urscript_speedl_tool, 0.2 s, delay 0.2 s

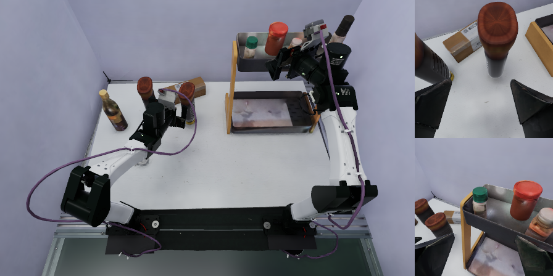R 235 500 593, -46 11 88, 89 4 46, 94. L -138 747 578, 23 25 94, 96 9 -26, 95. Camera 949, 0 86 51, 100 0 0

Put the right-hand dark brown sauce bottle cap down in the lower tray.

speedl(in_tool([-0.098, -0.109, -0.001, 0.48, 0.01, -0.01]), a=5) # right
rq_move(0) # right
speedl(in_tool([-0.022, 0.022, 0.022, 0.01, 0.08, -0.04]), a=5) # left
rq_move(1) # left
